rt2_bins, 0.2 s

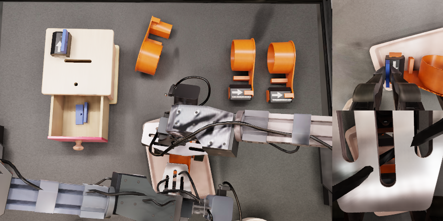R 26 -40 74, -18 -7 -98, 15 98 -10, 48. L -71 -24 58, -1 -10 -100, 100 -8 0, 6. Camera 0 3 833, 16 -2 -99, 0 -100 2

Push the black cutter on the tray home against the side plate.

0 128 128 128 128 128 128 240 128 127 134 128 128 128 255
